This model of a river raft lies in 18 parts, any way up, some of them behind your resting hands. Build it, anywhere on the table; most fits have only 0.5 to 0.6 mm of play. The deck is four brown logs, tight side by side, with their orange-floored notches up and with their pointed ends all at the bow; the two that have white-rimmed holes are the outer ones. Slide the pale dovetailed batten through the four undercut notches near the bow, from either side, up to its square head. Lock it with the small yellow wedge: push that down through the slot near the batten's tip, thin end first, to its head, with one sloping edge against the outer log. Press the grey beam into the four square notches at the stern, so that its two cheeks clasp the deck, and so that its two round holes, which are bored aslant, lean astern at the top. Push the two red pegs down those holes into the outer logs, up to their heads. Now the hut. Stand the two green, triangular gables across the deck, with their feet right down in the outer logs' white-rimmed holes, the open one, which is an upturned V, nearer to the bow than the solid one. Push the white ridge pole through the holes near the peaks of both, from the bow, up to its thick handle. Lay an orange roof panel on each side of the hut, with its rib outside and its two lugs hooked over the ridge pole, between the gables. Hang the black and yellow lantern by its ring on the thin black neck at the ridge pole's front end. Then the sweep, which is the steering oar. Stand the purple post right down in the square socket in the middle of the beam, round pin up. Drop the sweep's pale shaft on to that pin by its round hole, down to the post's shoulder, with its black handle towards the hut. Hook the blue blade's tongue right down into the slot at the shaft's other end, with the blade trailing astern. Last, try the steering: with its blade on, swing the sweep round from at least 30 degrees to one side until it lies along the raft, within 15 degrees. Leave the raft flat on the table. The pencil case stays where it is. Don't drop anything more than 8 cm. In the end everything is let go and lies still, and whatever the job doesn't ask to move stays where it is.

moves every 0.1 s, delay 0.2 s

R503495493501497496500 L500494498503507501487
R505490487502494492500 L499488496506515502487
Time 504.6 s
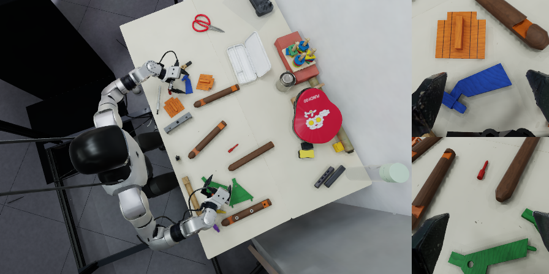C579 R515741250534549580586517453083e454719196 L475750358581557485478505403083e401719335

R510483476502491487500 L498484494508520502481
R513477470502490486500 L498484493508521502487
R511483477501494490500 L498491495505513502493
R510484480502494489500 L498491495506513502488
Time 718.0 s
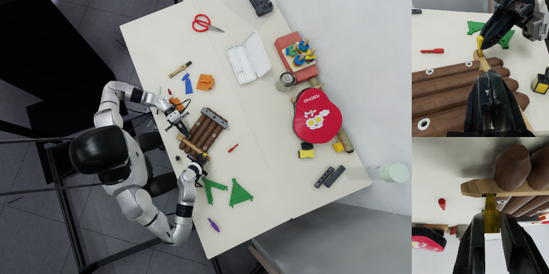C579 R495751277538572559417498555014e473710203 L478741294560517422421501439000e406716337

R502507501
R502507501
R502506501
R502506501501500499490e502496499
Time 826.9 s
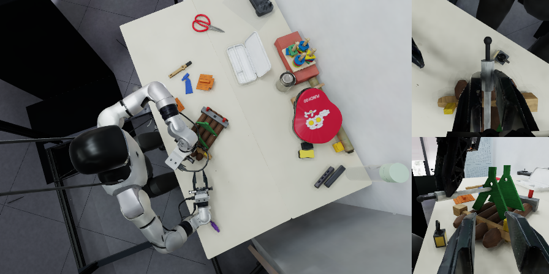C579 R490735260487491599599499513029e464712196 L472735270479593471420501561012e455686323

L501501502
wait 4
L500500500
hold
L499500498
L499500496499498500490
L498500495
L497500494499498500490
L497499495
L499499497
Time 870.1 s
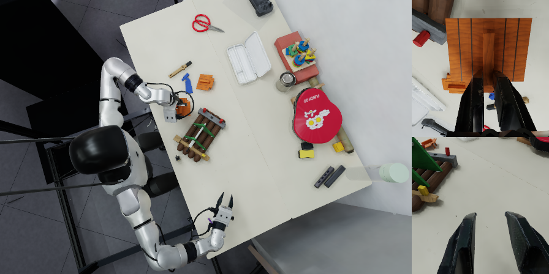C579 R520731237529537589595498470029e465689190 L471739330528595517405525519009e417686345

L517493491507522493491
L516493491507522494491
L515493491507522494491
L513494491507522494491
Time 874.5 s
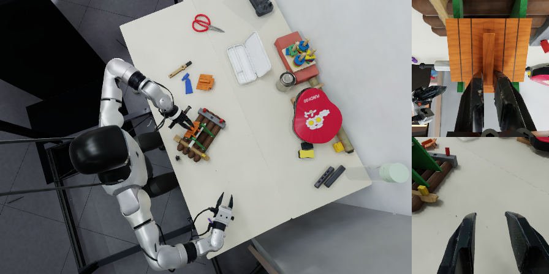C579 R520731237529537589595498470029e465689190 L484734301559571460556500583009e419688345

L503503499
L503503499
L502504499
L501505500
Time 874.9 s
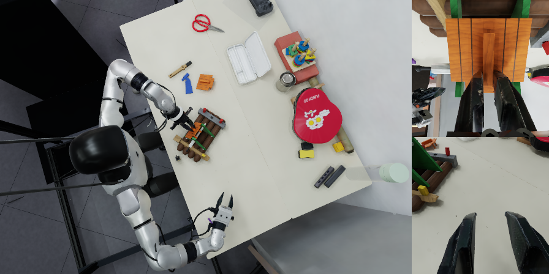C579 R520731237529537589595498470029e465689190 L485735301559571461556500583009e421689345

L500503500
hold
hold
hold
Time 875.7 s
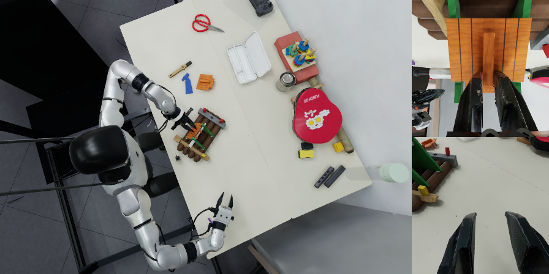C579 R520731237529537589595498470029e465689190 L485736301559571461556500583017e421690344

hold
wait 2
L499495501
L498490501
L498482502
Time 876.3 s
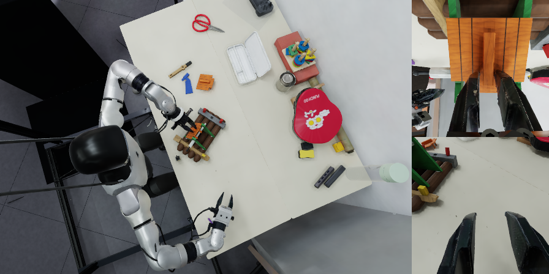C579 R520731237529537589595498470029e465689190 L485736301559570460556500583015e421689344

L497476501
L496474501
L495475501
L496484500
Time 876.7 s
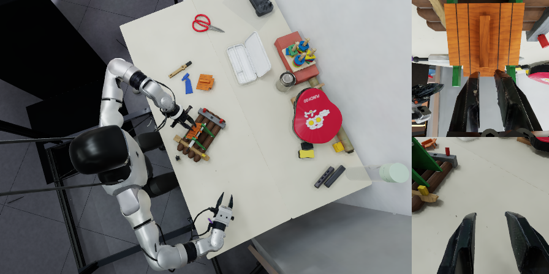C579 R520731237529537589595498470029e465689190 L485729302560570461555499583015e420686344

L497492499
L498498499
L499498500
L500497500
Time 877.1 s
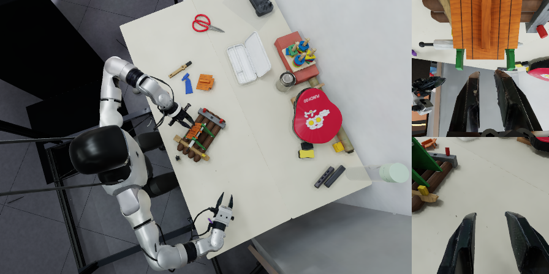C579 R520731237529537589595498470029e465689190 L484726302559571461556500583015e419684344

L500498500
hold
hold
hold
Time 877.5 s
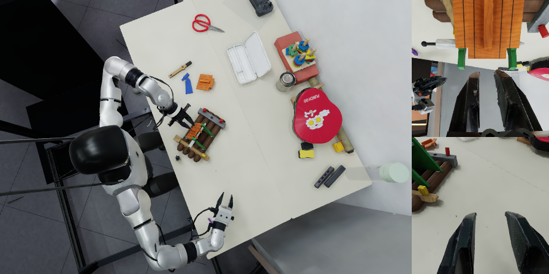C579 R520731237529537589595498470029e465689190 L483725302559570460556500583015e419684344

hold
L501500503495494502512
L501501505489489505512
L501502507485485506514
L502502508484484507508
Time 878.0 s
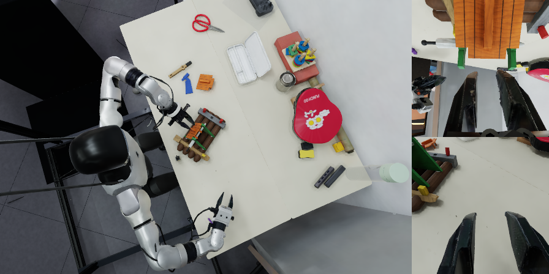C579 R520731237529537589595498470029e465689190 L483725303559570460551505586026e418684344

L502502509484484507500
L502503510484484507500
L501504512484483507500
L502504513484483507500
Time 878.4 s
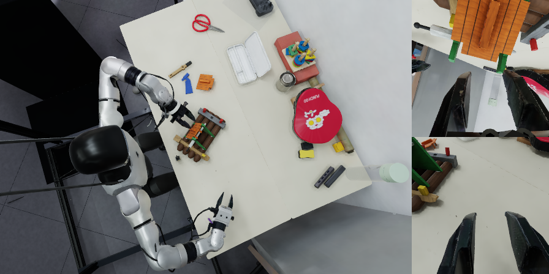C579 R520731237529537589595498470029e465689190 L484726305562567459533525591033e415684344

L502504514483484508500
L502505515483484508500
L501505516483484508500
L501505516484483507500
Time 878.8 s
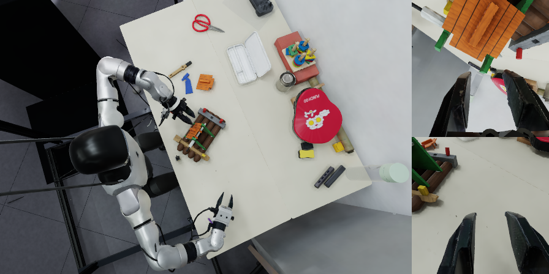C579 R520731237529537589595498470029e465689190 L484727310564565459513543589033e412684344

L502505516484483507500
L502505517483483507500
L502506519483483508500
L501506520483483508500
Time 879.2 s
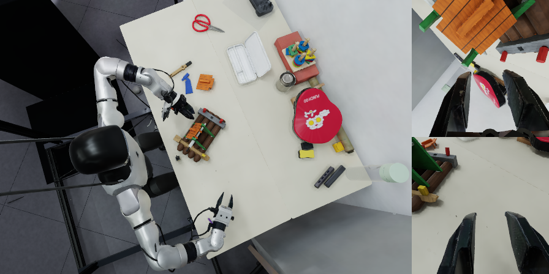C579 R520731237529537589595498470029e465689190 L484729315567563460492559580033e410684344

L501506520483483508500
L501506520484484508500
L501506520484484507500
L500507521483483508500
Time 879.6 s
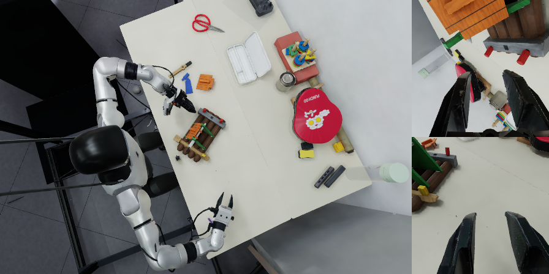C579 R520731237529537589595498470029e465689190 L485730321569561461472572564033e410685344

L500508520483483508500
L500507521483483508500
L500508520483484508500
L499508520483484508500
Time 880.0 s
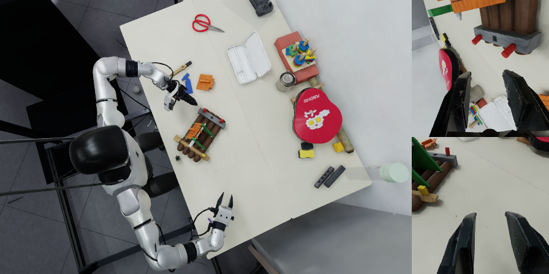C579 R520731237529537589595498470029e465689190 L486732328571560464455578543033e410686344

L500508520483484508500
L499507521483484507500
L500507521483484507500
L500507522483483507500
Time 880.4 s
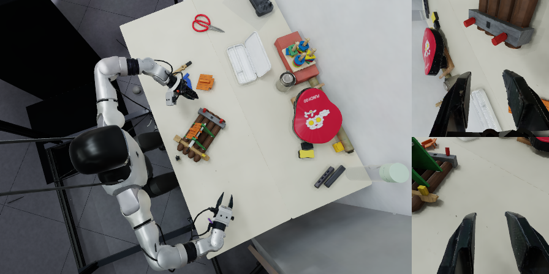C579 R520731237529537589595498470029e465689190 L486734335573560466442580518033e411687344

L500507521483483507500
L499507521483483508500
L499507521483483508500
L500507521483483507500
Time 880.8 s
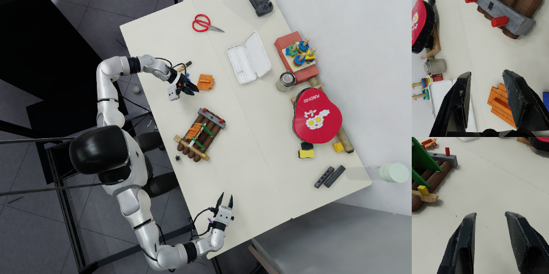C579 R520731237529537589595498470029e465689190 L486736342574560469435575492033e412689345

L500508522484483507500
L500508522484483507500
L499508522484483507500
L499508521484482507500
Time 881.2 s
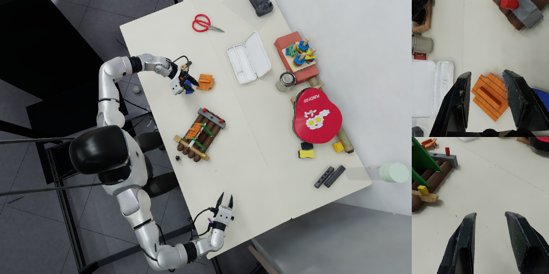C579 R520731237529537589595498470029e465689190 L486738348574561472433566466033e413691345

L499507520484482508500
L499508520484482508500
L499508519484483508500e503510500
L500507519484483507500
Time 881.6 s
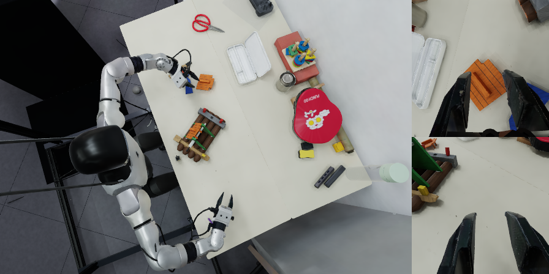C579 R520731237529537589595498470029e465689190 L487741355574563475437551442033e415693345

L502504518484482506500
L503502518485482506500
L501505516484482506500
L501505514484483506500
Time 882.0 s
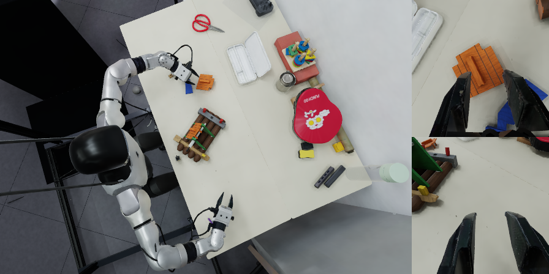C579 R520731237529537589595498470029e465689190 L487743360572565477446533422033e417696345

L500503510490488504500
L501503509491489504500
L501504508490489505500
L501503508490489504500
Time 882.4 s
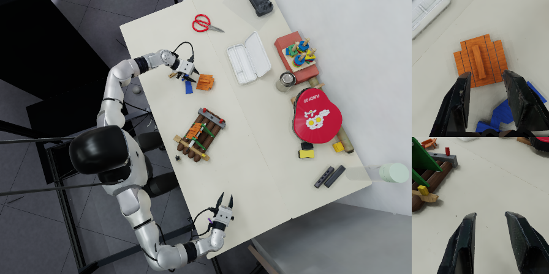C579 R520731237529537589595498470029e465689190 L487745363572566479457518411033e419697344

L500504507491490504500
L501505505492491504500
L503506504492492504500
L502504504495494502500
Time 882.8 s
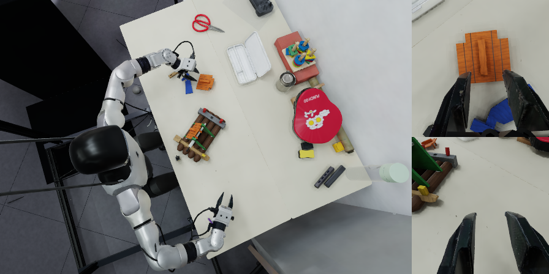C579 R520731237529537589595498470029e465689190 L488747365571568480468505406033e421698344

L500502504498496501500
L500499503
hold
hold
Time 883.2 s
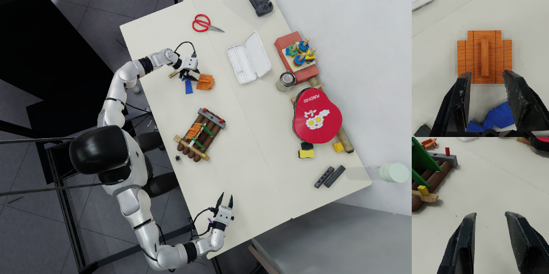C579 R520731237529537589595498470029e465689190 L489748366570568480472500404033e423699344

hold
L505509500500500500495
L510520499500500500495
L511524499
L507522502
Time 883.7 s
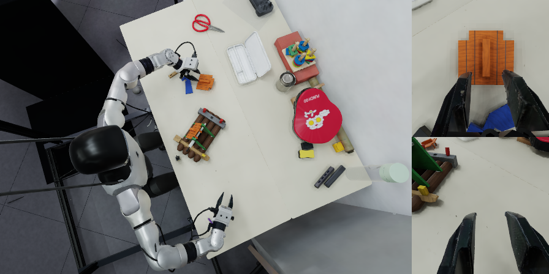C579 R520731237529537589595498470029e465689190 L492751364571567479473499404029e426701342

L504516503502500502500
L502513502
L498508504503500502471
L497505503503500502471
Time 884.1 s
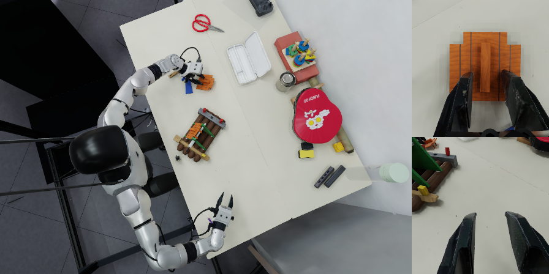C579 R520731237529537589595498470029e465689190 L495756364572566479474499404029e432706339

L497502501502501502484
L497504500501501502491
L497504500501501502491
L497504501501501502491
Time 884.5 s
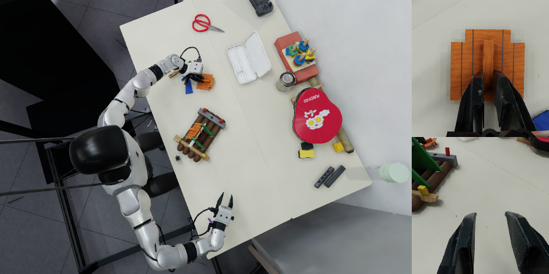C579 R520731237529537589595498470029e465689190 L495757365572567481474500403009e434707338

L497499500
L498495500
L499484498
L502476496
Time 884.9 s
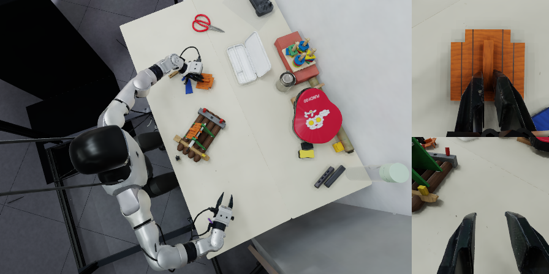C579 R520731237529537589595498470029e465689190 L494756366571568482474501403009e433706339

L502480497
L505490494
L504497496
L503496499
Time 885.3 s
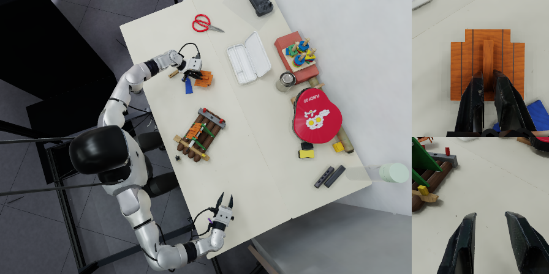C579 R520731237529537589595498470029e465689190 L493751365569569481473501404009e429702342

L503496499
L503496499
L503496500
L502497500
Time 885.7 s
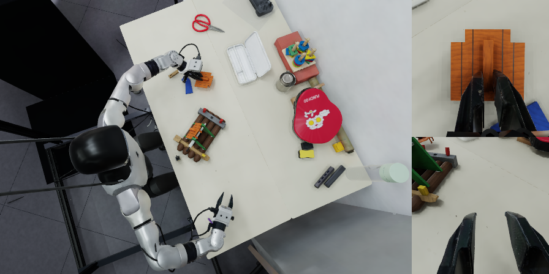C579 R520731237529537589595498470029e465689190 L493751365570569481473500404009e429701342

L502498500
hold
hold
hold
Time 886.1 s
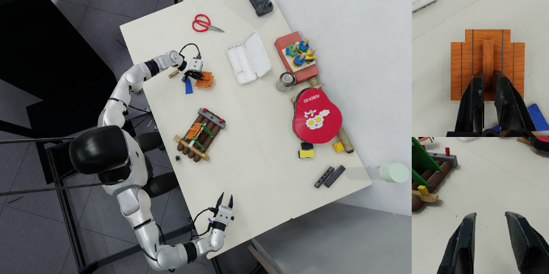C579 R520731237529537589595498470029e465690190 L494750365570568481474500404009e429701342

R498497507505496505500 L501492494496503499491
R497495514510493510500 L501484488492506499491
R498491521513492514500 L502477478487509498491
R498489524514492515500 L501476472485510498491
R498492516509495510500 L501484478489507499491
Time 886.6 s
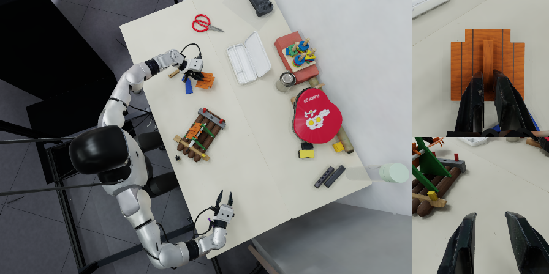C579 R519730242519531593597508478029e467692191 L495745361570565471467493406009e429700342

R498493517509495509500 L503485474489507499491
R498490521509494509500 L503484470488507499491
R498488524510494510500 L503483469488508498491
R497489523509495510500 L504482466488508498491
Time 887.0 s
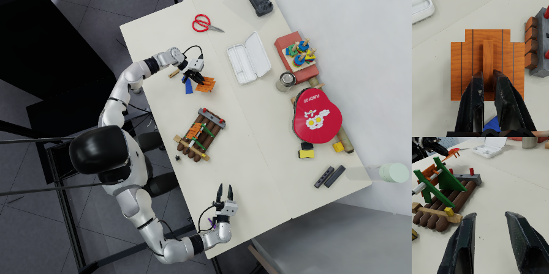C579 R518727249508522597597522487029e470695194 L495739352568559457459481411009e429698342

R497489525510495510500 L505481464488508498491
R497488527510494510500 L505480462488508498491
R497488528510494510500 L505481461488508498491
R496488528510493511500 L505480461488508498491
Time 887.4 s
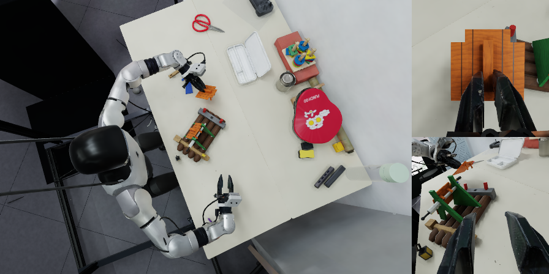C579 R517724258499512599594533497029e474698198 L497733340564551442451470418009e427697343

R496488528510493511500 L505480461488508497491
R496488528511493511500 L505480461487508497491
R496488528511494511500 L506480459487508497491
R496488527510494510500 L505481460487508498491
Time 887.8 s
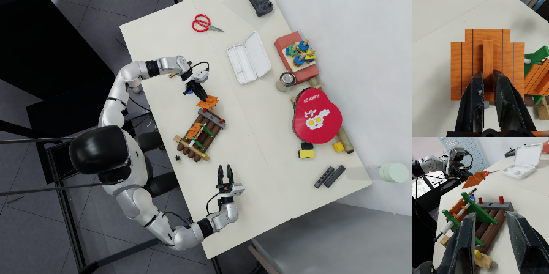C579 R516720268491500600590544508029e477701203 L498727328560541431443461428009e428696343

R496487527510493510500 L505480460487509498491
R495487527511492511500 L505480460486509497491
R496489524510493510500 L505483465487508497491e509511495
R496490521508495508500 L504484469488507497491e509511495
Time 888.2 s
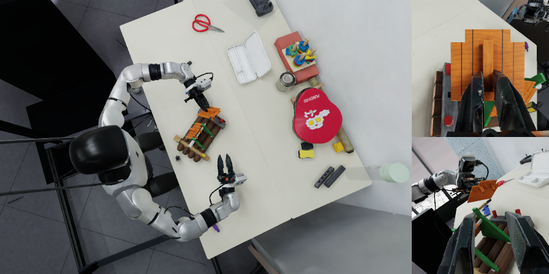C579 R514717278483487598583552521029e481704210 L500722315553528420436452440009e430697342

R496491519506497505500 L503486475489507498491
R495491518505497504500 L502488479492506498491
R497491516504497502500 L502489482492505498491
R497491512503498502500 L501490488494504498491
